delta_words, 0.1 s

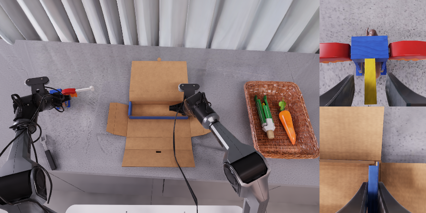R 120 830 451, 0 92 39, 100 1 -1, 8. L -416 758 455, -12 82 55, 98 0 21, 34. Camera 854, 0 87 49, 100 0 0

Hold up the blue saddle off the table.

R down 2 tipaway 0 open 14 L down 1 away 2 tipaway 0 close 16
